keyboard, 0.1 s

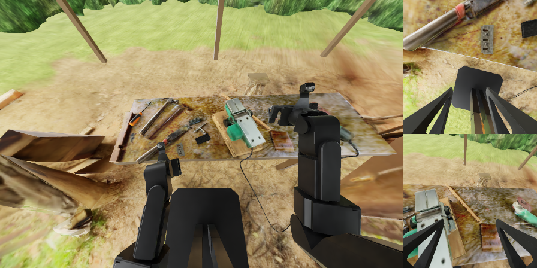R 331 349 315, 9 53 85, 99 -11 -3, 99. L -146 519 119, -8 95 29, 97 1 24, 62. Base. Camera 610, 0 87 50, 100 0 0

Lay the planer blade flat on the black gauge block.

B 5 -1 0.0
